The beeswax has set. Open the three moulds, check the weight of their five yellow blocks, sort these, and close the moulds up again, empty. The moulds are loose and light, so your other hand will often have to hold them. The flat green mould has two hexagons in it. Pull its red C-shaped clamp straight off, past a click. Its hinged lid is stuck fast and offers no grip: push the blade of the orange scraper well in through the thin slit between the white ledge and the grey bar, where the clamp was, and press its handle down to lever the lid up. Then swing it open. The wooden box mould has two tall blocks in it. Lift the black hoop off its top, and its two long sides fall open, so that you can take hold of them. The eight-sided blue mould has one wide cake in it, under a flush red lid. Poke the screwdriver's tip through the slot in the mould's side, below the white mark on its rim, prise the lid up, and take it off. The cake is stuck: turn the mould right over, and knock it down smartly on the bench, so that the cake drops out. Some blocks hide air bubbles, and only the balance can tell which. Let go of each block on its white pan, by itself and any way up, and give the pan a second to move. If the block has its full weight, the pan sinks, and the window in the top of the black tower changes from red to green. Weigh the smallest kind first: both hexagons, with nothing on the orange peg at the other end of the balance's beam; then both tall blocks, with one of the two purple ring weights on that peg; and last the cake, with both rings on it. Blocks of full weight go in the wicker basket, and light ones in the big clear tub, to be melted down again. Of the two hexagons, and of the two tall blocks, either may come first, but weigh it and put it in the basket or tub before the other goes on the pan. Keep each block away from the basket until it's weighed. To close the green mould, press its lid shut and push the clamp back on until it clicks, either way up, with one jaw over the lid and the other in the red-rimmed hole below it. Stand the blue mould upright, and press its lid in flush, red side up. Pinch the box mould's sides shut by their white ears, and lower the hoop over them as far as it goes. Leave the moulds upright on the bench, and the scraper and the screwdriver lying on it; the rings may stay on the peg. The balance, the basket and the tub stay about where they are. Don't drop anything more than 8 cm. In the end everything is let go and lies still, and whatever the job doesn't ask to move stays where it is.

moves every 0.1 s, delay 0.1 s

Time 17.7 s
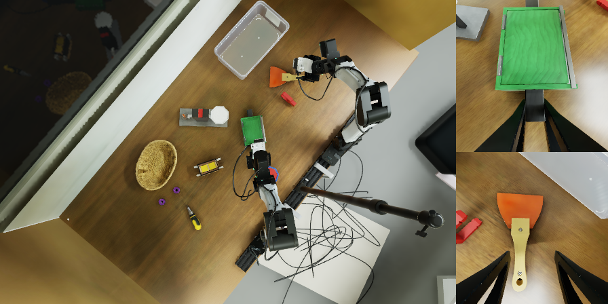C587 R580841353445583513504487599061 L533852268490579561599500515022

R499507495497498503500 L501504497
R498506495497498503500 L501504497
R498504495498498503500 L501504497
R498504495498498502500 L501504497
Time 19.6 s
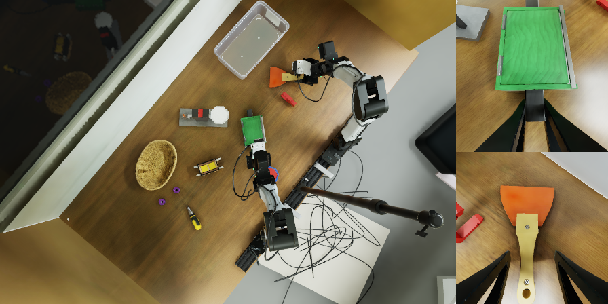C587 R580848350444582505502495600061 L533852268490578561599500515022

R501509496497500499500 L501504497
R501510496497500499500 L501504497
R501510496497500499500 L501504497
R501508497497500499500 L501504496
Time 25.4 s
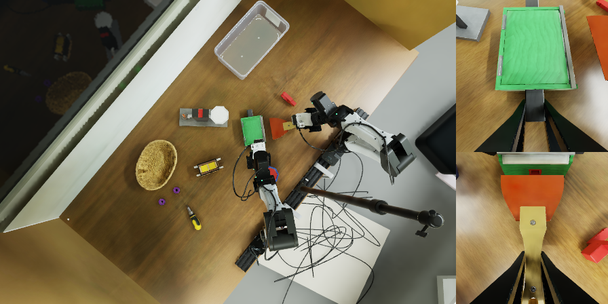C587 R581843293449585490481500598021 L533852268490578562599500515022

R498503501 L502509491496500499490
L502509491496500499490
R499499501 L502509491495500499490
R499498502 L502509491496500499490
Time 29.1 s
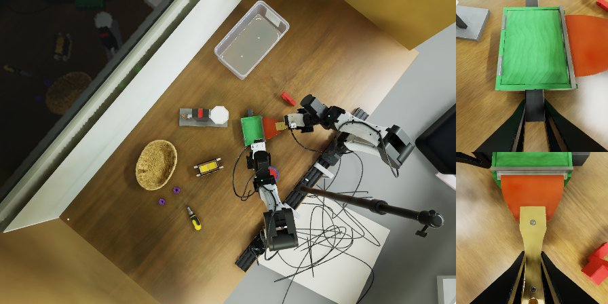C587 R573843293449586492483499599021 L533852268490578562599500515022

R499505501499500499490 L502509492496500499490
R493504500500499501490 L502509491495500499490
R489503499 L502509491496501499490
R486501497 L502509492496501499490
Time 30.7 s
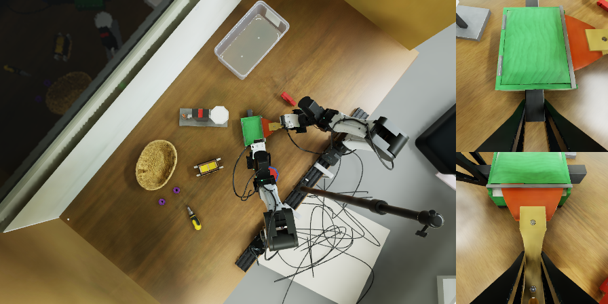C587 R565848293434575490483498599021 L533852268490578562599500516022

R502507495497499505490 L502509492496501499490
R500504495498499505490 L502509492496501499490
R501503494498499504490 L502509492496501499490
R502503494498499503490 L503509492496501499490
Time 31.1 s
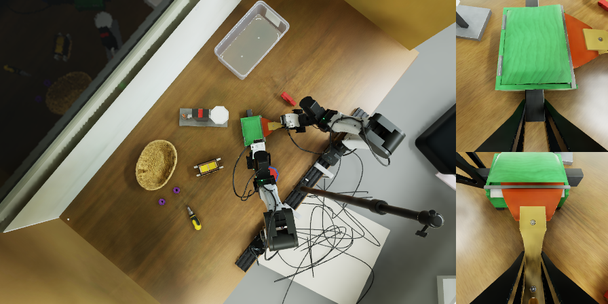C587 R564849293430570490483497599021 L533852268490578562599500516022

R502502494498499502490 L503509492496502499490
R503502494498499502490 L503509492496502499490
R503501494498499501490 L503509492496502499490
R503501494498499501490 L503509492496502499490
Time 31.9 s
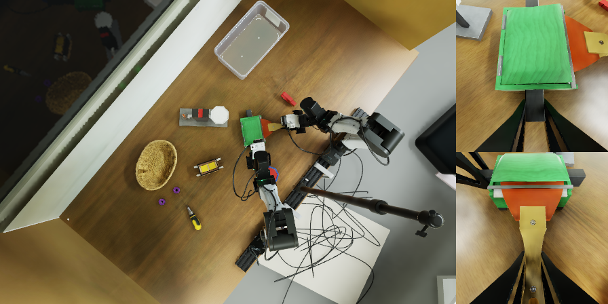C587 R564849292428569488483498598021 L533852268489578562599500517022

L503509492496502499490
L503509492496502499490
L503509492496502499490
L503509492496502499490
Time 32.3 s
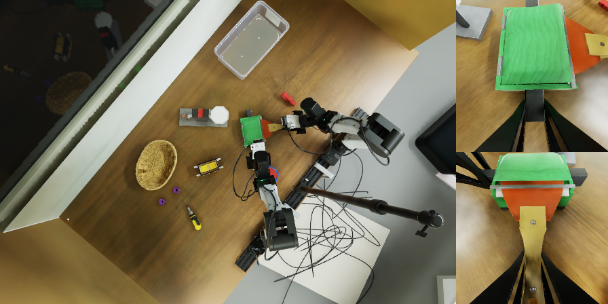C587 R564849292428569488482499598021 L533852268489578562599500517022

R500487501503498494490 L498510489495500500490
R500474501507495488490 L492512487494497500490
R506470512510497487490 L492511488494497500490
R514474518510500489490 L494511488494498500490
R518478519510500492490 L494511488494498500490
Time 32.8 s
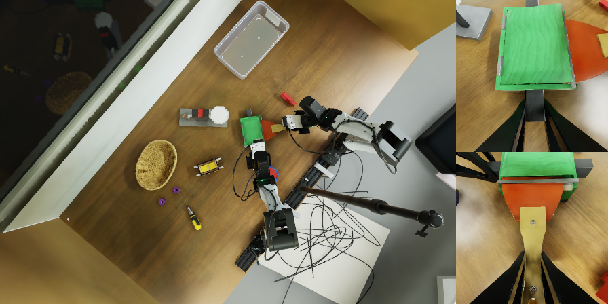C587 R568845291439578487481502598021 L533852268489578562599500517022

R520480518510499493490 L494511488494498500490
R509478513509497495490 L494511488494498500490
R498476508508496497490 L494511488494498500490
R492476506507497498490 L494511488494498500490
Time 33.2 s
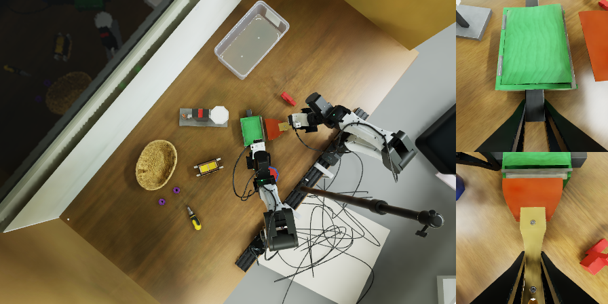C587 R576839293447584489481500598021 L533852268489578562599500517022

R493483505506498499490 L494511488494498500490
R492494505504500498490 L497511489495499500490
R492501505502501497490 L498510490495500500490
R491503505501501497490 L500510490495500500490
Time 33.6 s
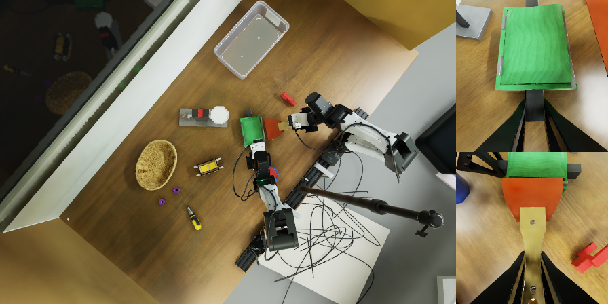C587 R574835292448585490478498597021 L533852268489578562599500517022

R490503506501502497490 L501509491495501499490
R490503505501502497490 L503509491495502499490
R490503505501503497490 L504509492496502499490
R490503506502503497490 L505508493496503499490
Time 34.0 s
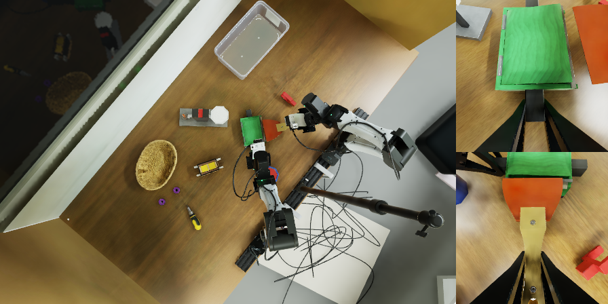C587 R573837292449585489478500598021 L533852268489578562599500517022

R492501506502502498490 L504509492496502499490
R494500506502502498490 L503509492496502499490
R495498506502501498490 L503509492496502499490
R495498506503501498490 L503509492496502499490
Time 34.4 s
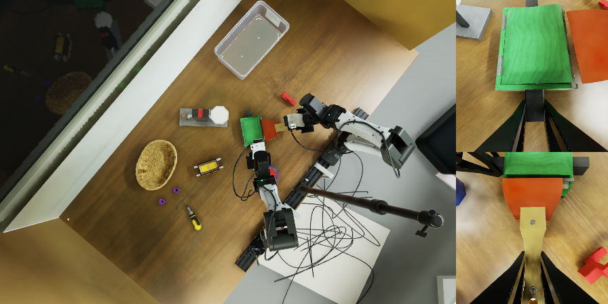C587 R572838292450586488479501598021 L533852268489578562599500517022

R495498506503501499490 L503509492496502499490
R495497506503501499490 L503509492496502499490
R496498506 L503509492496502499490
R497498505 L503509492496502499490
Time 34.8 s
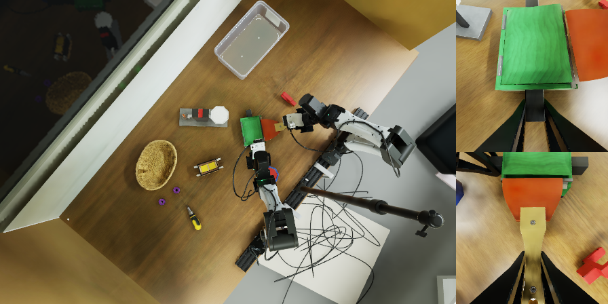C587 R571838292451586490479500598021 L533852268489578562599500517022

R498499502 L503509492496502499490
R499500501 L503509492496502499490
L503509492496502499490
L504509492496502499490
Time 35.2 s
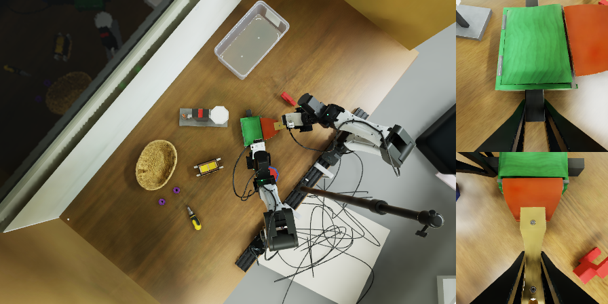C587 R570838293451587491480499598021 L533852268489578562599500517022

L503509492496502499490
L503508492496502499490
R501503499499500498490 L503509492496502499490
R502507498498500497490 L503509492496502499490
R502507498498500497490 L503509492496502499490
R502504499 L503509492496502499490
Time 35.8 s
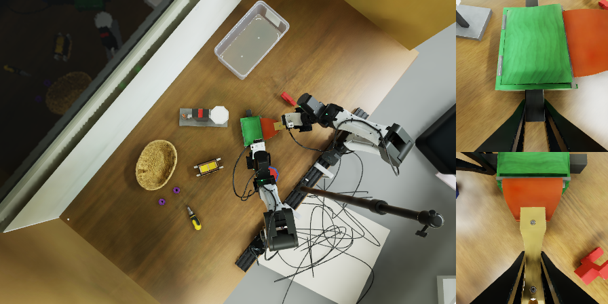C587 R570839293452587490480500598021 L533852268489578562599500517022

R503504498 L503509492496502499490
R503504498 L503509492496502499490
R503503498 L503509492496502499490
R503504498 L503509492496502499490
R499503497 L503509492496502499490
R496502497 L503509492496502499490
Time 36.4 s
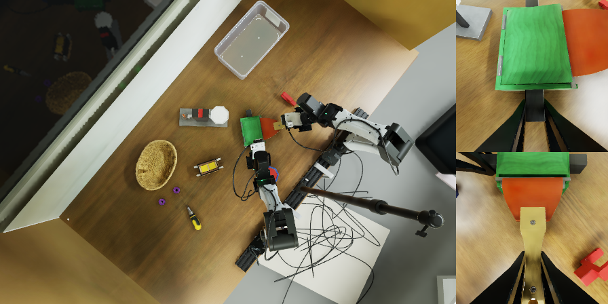C587 R570839293452587490480500598021 L533852268489578562599500517022

R492500496 L503509492496502499490
R491499497 L503509492496502499490
R492496500500501504490 L503509492496502499490
R493493503500502509490 L503509492496502499490
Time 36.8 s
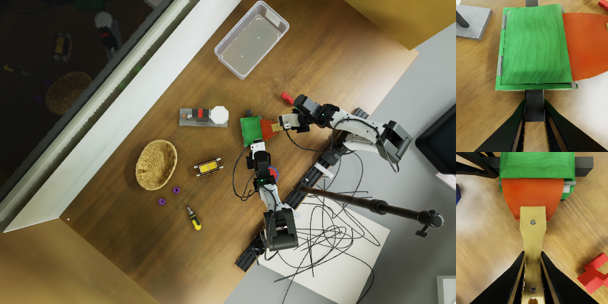C587 R568839292453588489479501598021 L533852268489578562599500517022

R491483501499502508490 L503509492496502499490
R489473496498501506490 L503509492496502499490
R482467494498500505490 L504509492496502499490
R473463495499500506490 L503509492496502499490
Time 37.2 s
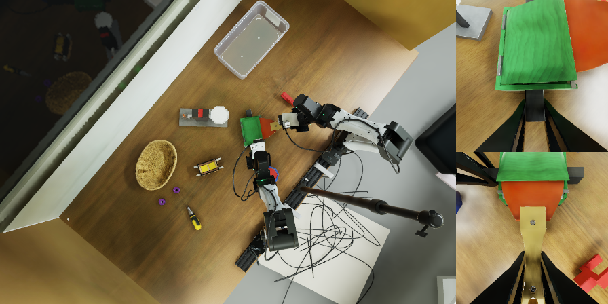C587 R566837292451586490481501598021 L533852268489578562599500517022

R478472496500500505490 L503509492496502499490
R488484498499501503490 L503509492496502499490
R496494499 L503509492496502499490
R498496500 L503509492496502499490
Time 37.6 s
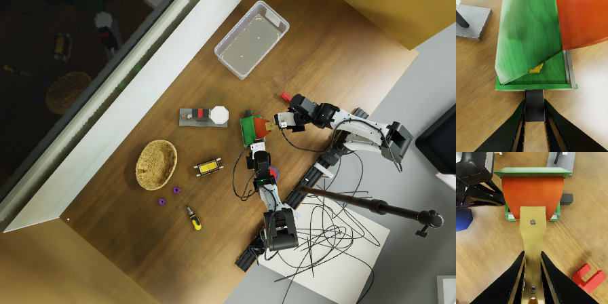C587 R560829291447584489480500598021 L533852268489578562599500517022

R499496500 L503509492496502499490
R499496500 L504509492496502499490
R499496499 L503509492496502499490
R499497499 L503509492496502499490
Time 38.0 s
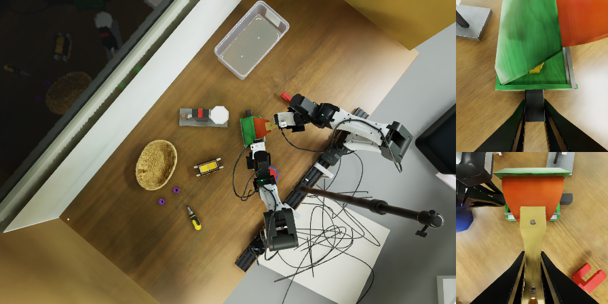C587 R560829291447584489481501598021 L533852268489578562599500517022

R499497500 L503509492496502499490
R499497500 L503508492496502499490
R499497500 L503508492496502499490
R499498500 L503509492496502499490
R499498500 L503509492496502499490
R499498499 L503509492496502499490
R499498500 L503509492496502499490
R499498500 L503509492496502499490
R499498500 L503509492496502499490
L504509492496502499490
L503509492496502499490
L503508492496502499490
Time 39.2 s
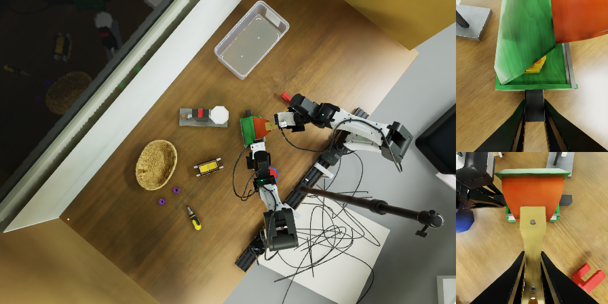C587 R559828291447584489481501598021 L533852268489578562599500517022

L503509492496502499490
R513504502500501499490 L503509492496502499490
R527507505499502497490 L503509492496502499490
R535508505499502496490 L503509492496502499490
R537514502500500494490 L503509492496502499490
R536516499500498494490 L503509492496502499490
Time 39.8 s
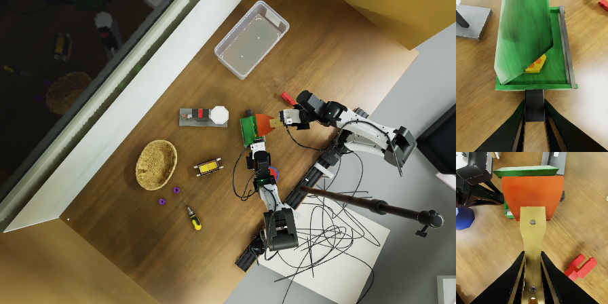C587 R565825294446583491485501599021 L533852268489578562599500517022

R536515498500497494490 L503509492496502499490
R523524495499496493490 L503509492496502499490
R510532491498495494490 L503509492496502499490
R505536490497496493490 L503509492496502499490
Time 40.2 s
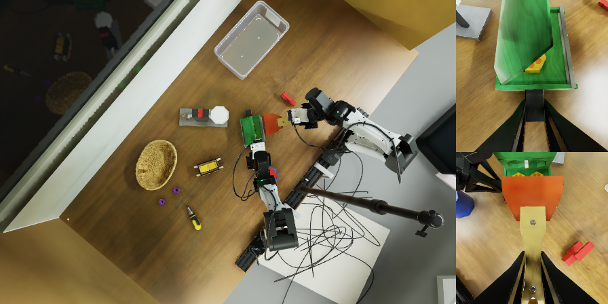C587 R572826295447584492484499599021 L533852268489578562599500517022

R506535489497497493490 L503509492496502499490
R507532490497498493490 L503509492496502499490
R508530492497499493490 L503509492496502499490
R509529493497500493490 L503509492496502499490
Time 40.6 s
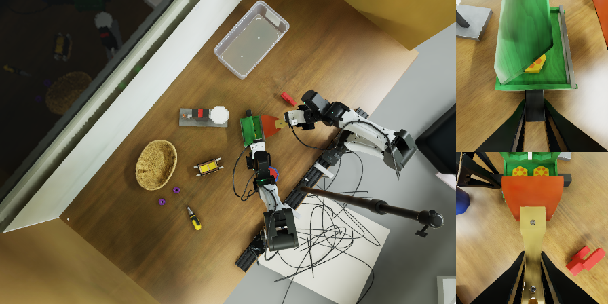C587 R570832294448585490481500598021 L533852268489578562599500517022

R507525494498500495490 L504509492496502499490
R505522495499500496490 L503509492496502499490
R504521495500500496490 L503509492496502499490
R505521495499501495490 L503509492496502499490
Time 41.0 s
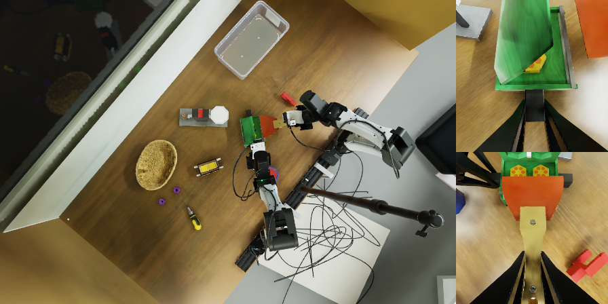C587 R568834294446584491480498598021 L533852268489578562599500517022

R509521494498501494490 L504509492496502499490
R511521495498501493490 L503509492496502499490
R512520495498501493490 L503509492496502499490
R511520495498501493490 L503509492496502499490
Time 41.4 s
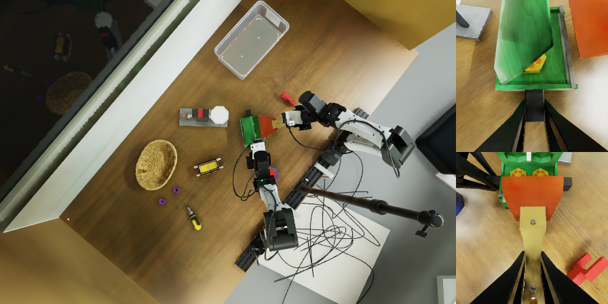C587 R567834294445583491480497598021 L533852268489578562599500517022

R511519495499501494490 L503509492496502499490
R511519495499501494490 L503509492496502499490
R510515496499501494490 L503509492496502499490
R506508499500501496490 L503509492496502499490
R503504500 L503509492496502499490
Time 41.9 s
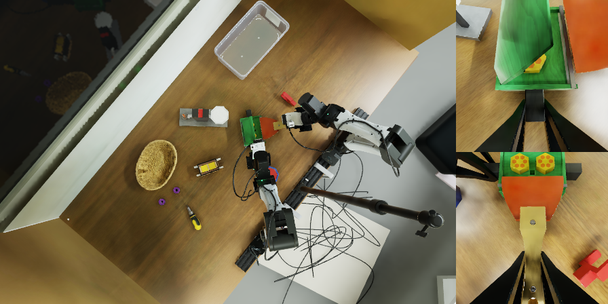C587 R570838293449585490481499598021 L533852268489578562599500517022

R502503499 L503509492496502499490
R501502499 L503509492496502499490
L503509492496502499490
L503509492496502499490
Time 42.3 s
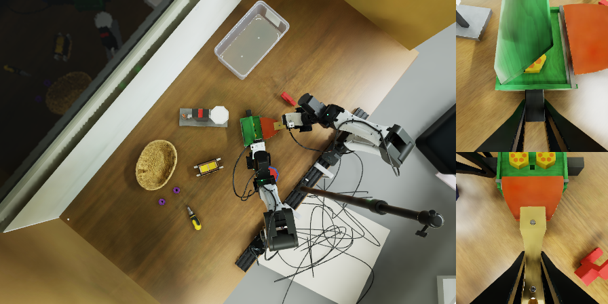C587 R570839293450586491481499598021 L533852268489578562599500517022

L503509492496502499490
R501504499498500499490 L503509492496502499490
R503508498497500497490 L503509492496502499490
R502507498498500497490 L504509492496502499490
R501504499 L503509492496502499490
R502503499 L503509492496502499490
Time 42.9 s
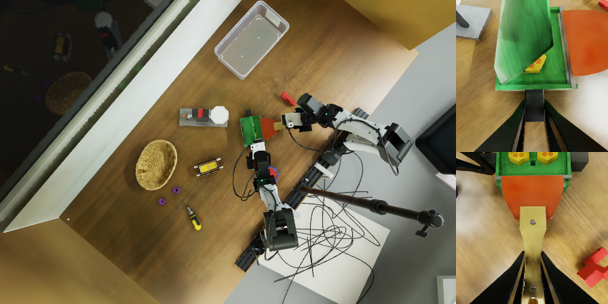C587 R570840293451587490481501598021 L533852268489578562599500517022

R502503499 L503509492496502499490
R502503499 L503509492496502499490
R502503499 L503509492496502499490
R498501498 L503509492496502499490
R495500498 L503509492496502499490
R491498498 L503509492496502499490
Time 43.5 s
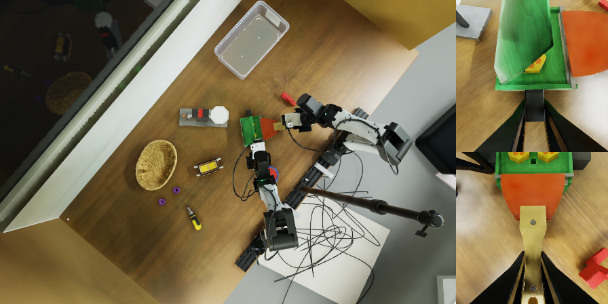C587 R570841292452587489481502598021 L533852268489578562599500517022

R487495499 L503509492496502499490
R485488502501499505490 L503509492496502499490
R484481506501498509490 L503509492496502499490
R480469506501498509490 L503509492496502499490
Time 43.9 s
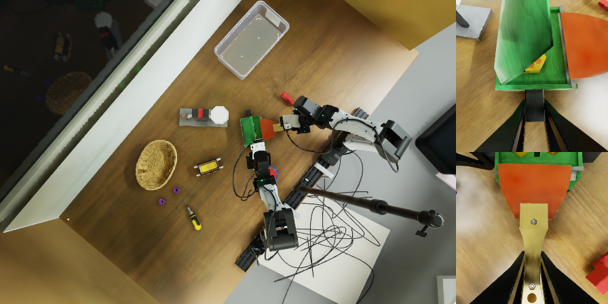C587 R570842291455589488482504598021 L533852268489578562599500517022

R475458504501498509490 L503509492496502499490
R469454503502498509490 L503509492496502499490
R466456500502499508490 L503509492496502499490
R474467501501500507490 L503509492496502499490
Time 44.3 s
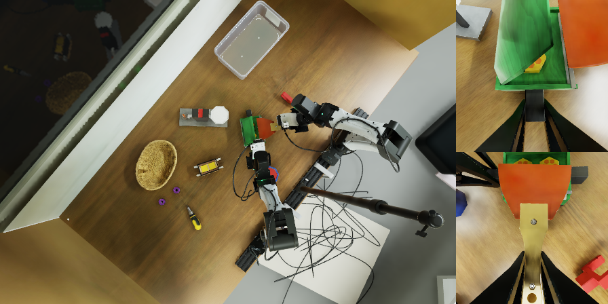C587 R565835291453587487480503598021 L533852268489578562599500517022

R483478504501501505490 L504509492496502499490
R491486504501501503490 L503509492496502499490
R492487504501501503490 L503509492496502499490
R491486505502500504490 L503509492496502499490
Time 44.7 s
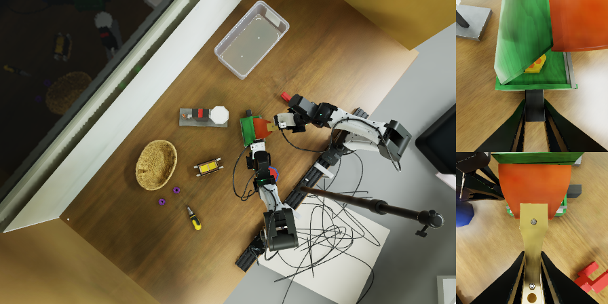C587 R562831290452587487480504598021 L533852268489578562599500517022

R491486505502500505490 L503509492496502499490
R493489504502500504490 L503509492496502499490
R496492502 L503509492496502499490
R496493502 L503509492496502499490
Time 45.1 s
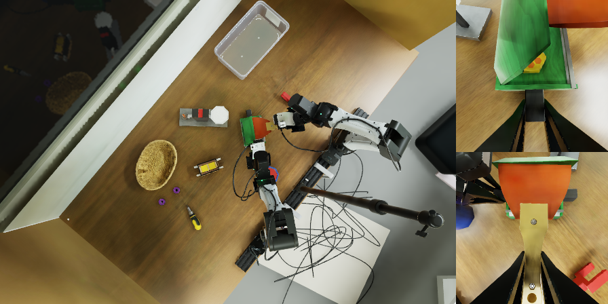C587 R560830291451586488480503598021 L533852268489578562599500517022

R497494502 L503509492496502499490
R498496501 L503509492496502499490
R499497500 L503509492496502499490
R499498500 L503509492496502499490
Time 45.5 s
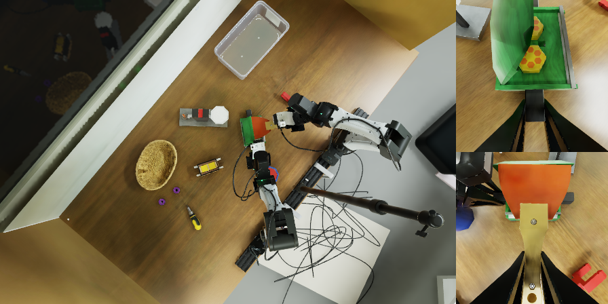C587 R559828291449585488480501598021 L533852268489578562599500517022

L503509492496502499490
L503509492496502499490
L503509492496502499490
R511493505502501498490 L503509492496502499490
R522485511504502496490 L503509492496502499490
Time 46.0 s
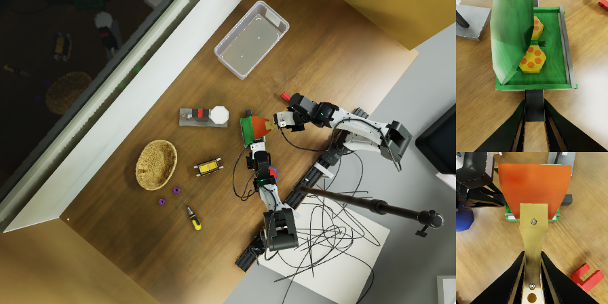C587 R560828291449585489480501598021 L533852268489578562599500517022

R528482512505501494490 L503509492496502499490
R527484513507499493490 L504509492496502499490
R528489509507498490490 L503509492496502499490
R530492509507497489490 L503509492496502499490
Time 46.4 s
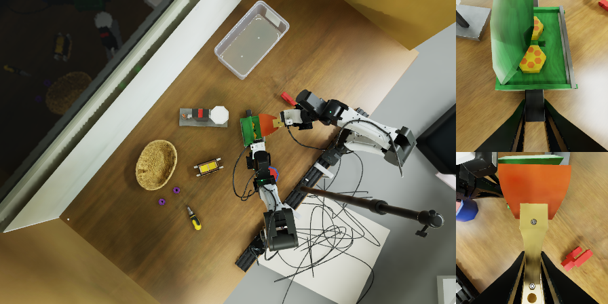C587 R568822293455589491482501598021 L533852268489578561599500517022

R518509505505497491490 L503509492496502499490
R507524501503496493490 L503509492496502499490
R504535496500496493490 L503509492496502499490
R509534492497497491490 L503509492496502499490
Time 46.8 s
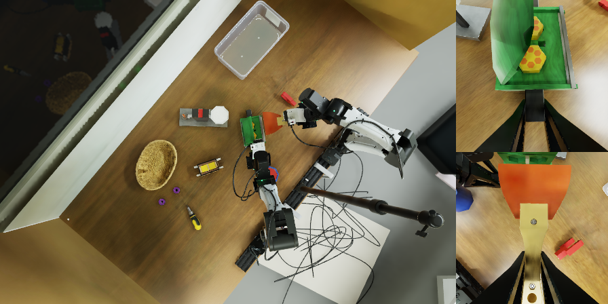C587 R571821295458591495481496598021 L533852268489578561599500517022

R509532493497498492490 L504509492496502499490
R506529495499498495490 L504509492496502499490
R507532494498499494490 L503509492496502499490
R510529493498499493490 L503508492496502499490
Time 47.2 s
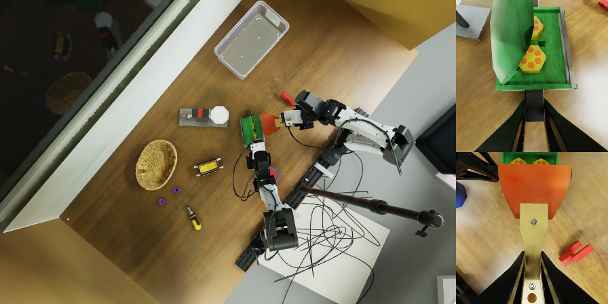C587 R570828295460591494479497598021 L533852268489578561599500517022

R508526494498499494490 L503508492496502499490
R507523495498500494490 L503509492496502499490
R507523495498500494490 L503509492496502499490
R507523495498500494490 L503509492496502499490
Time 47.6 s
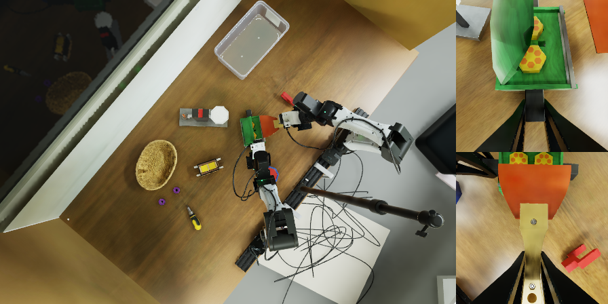C587 R569832294460592494478497597021 L533852268489578561599500517022

R507523495498500495490 L503509492496502499490
R508522495498500494490 L503509492496502499490
R510519494498500494490 L504509492496502499490
R511517494498500494490 L503509492496502499490
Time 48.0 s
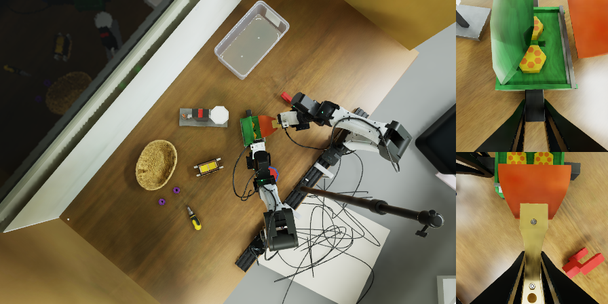C587 R567834295460591494477497597021 L533852268489578561599500517022

R511515495498501494490 L503509492496502499490
R511515495498501494490 L503509492496502499490
R511515495498500495490 L503509492496502499490
R509512496499500496490 L503509492496502499490
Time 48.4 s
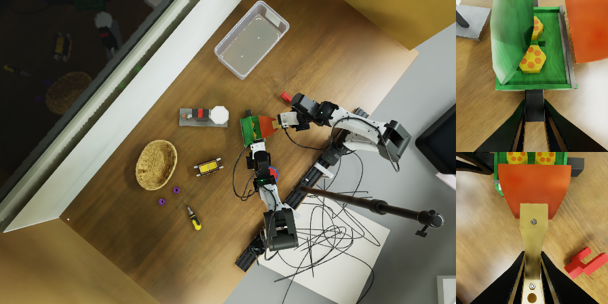C587 R568835294461592494478497597021 L533852268489578561599500517022

R505507498 L503509492496502499490
R502503500 L503509492496502499490
L503509492496502499490
L503509492496502499490
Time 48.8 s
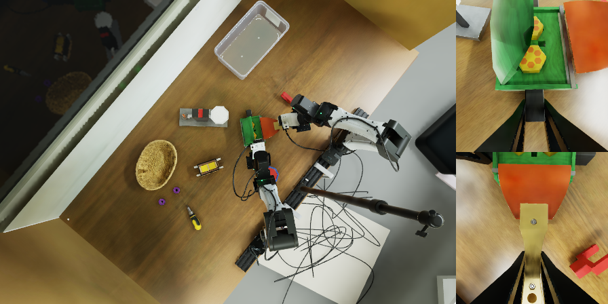C587 R570838293464593493478499598021 L533852268489578561599500517022

L503509492496502499490
L503509492496502499490
L503509492496502499490
R501505499498500498490 L503509492496502499490
R503510498497500495490 L503509492496502499490
R503508498497500496490 L504509492496502499490
R502503499 L503509492496502499490
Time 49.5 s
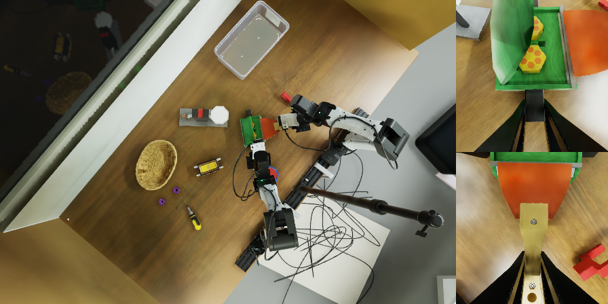C587 R571840293467594491478501598021 L533852268489578561599500517022

R501502499 L503509492496502499490
R501501499 L503508492496502499490
R501501499 L503509492496502499490
L503509492496502499490
R497500498 L503509492496502499490
R494499498 L503509492496502499490
R490497498 L503509492496502499490
